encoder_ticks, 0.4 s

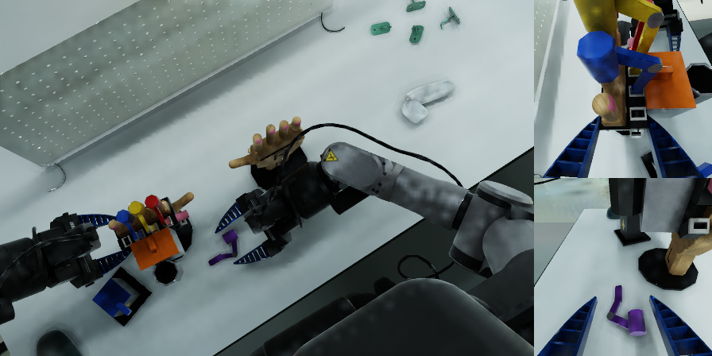R joints -20 -26 33 -73 80 -56 -10, 286 34 43, 0 91 -42, 100 0 0, 67. L joints -46 63 -50 -68 -55 -70 11, 392 193 149, -5 -73 -68, -99 10 -3, 54. Camera 189 9 1055, 17 -10 -98, -53 -85 0
1822,1752,2428,1214,2954,1408,1937,67,1520,2760,1483,1280,1421,1251,2174,54

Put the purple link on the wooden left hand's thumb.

1799,1798,2413,1348,2929,1386,1839,68,1520,2760,1483,1280,1421,1250,2174,45
